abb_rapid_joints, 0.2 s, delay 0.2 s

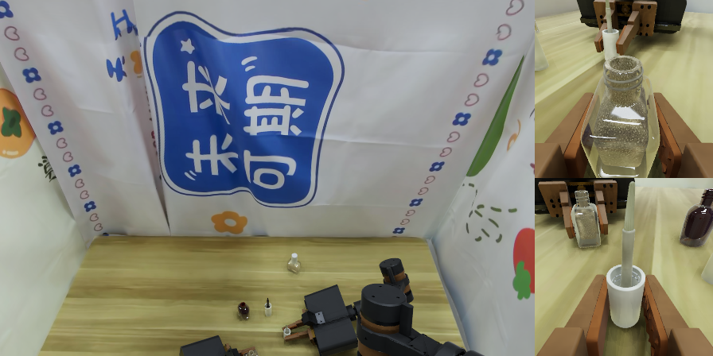R joints -29 129 2 62 -22 -113 49, 408 -43 22, -18 95 -26, 98 19 1, 15. L joints -67 -95 132 -124 -25 46 43, 352 42 22, 43 -86 -27, -89 -45 0, 24. Camera 12 -12 887, 74 2 -68, 0 -100 -2
T_ROB_R: MoveAbsJ [-29.1,128.7,2.4,62.2,-22.1,-113.1,48.9], vmax, fine, tool0;
T_ROB_R: g_MoveTo 15.1;
T_ROB_L: MoveAbsJ [-67.4,-94.8,131.7,-124.2,-24.6,46.3,43.1], vmax, fine, tool0;
T_ROB_L: g_MoveTo 24.0;

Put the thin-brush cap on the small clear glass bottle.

T_ROB_R: MoveAbsJ [-26.2,129.1,-0.8,69.6,-15.5,-118.5,25.0], vmax, fine, tool0;
T_ROB_R: g_MoveTo 0.0;
T_ROB_L: MoveAbsJ [-69.8,-108.6,140.7,-128.6,0.9,67.5,29.5], vmax, fine, tool0;
T_ROB_L: g_MoveTo 0.0;
